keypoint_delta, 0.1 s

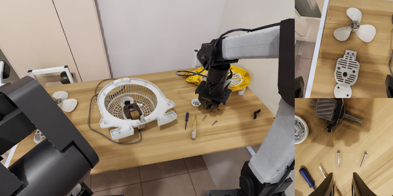R 209 478 447, 6 100 5, 81 -1 -58, 23. L -386 341 354, -19 75 63, 95 -1 30, 97. Camera 538, -2 68 73, 100 4 0

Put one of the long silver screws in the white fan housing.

R493499499503500498496500503 L500500500504500501496500498
